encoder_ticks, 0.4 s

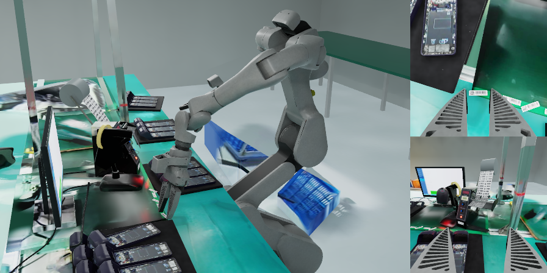R joints -144 3 8 -166 4 -23 8, 355 -244 219, 93 4 -36, 4 -100 0, 119. L joints -28 42 131 -88 -152 16 43, 592 253 18, 29 7 -96, 24 -97 0, 50. Camera 960 1691 841, -32 -88 -34, -94 34 0
408,2086,2134,155,2089,1785,2137,119,1734,2531,3543,1045,316,2230,2539,50

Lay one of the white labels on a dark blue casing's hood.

408,2086,2134,155,2089,1785,2137,119,1739,2535,3536,1044,320,2231,2542,49
